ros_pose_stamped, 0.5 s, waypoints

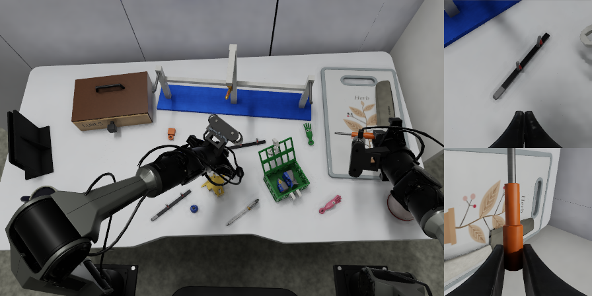R 323 -344 154, 75 -6 -66, 66 4 75, 14. L 307 23 106, 43 -35 -83, -65 -76 -2, 0. Camera 3 -5 844, 40 4 -92, 0 -100 -4
right_pose: {position: {x: 0.3231, y: -0.3436, z: 0.1542}, orientation: {x: 0.639, y: 0.648, z: 0.267, w: 0.316}}
right_gripper: {position: 0.0140}
left_pose: {position: {x: 0.3070, y: 0.0231, z: 0.1060}, orientation: {x: 0.896, y: -0.338, z: 0.273, w: 0.090}}
left_gripper: {position: 0.0000}

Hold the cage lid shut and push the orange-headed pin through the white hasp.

right_pose: {position: {x: 0.2423, y: -0.2661, z: 0.0957}, orientation: {x: 0.480, y: 0.763, z: 0.384, w: 0.200}}
right_gripper: {position: 0.0000}
left_pose: {position: {x: 0.3641, y: -0.0734, z: 0.1077}, orientation: {x: 0.870, y: -0.417, z: 0.239, w: 0.111}}
